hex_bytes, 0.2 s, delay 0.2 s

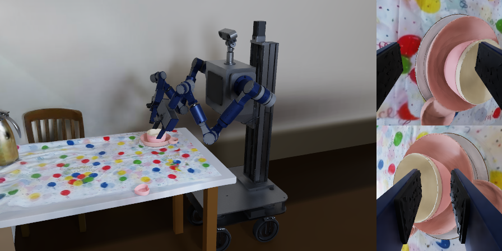R -208 702 2004, -17 73 -67, -29 61 74, 24. L -164 701 1819, -43 85 31, -35 -47 81, 63. Base. Camera 825, 0 34 94, 100 0 0

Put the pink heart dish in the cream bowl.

7DA8A97A07F97A17FFB769A25AF7AD94785871A013800800800
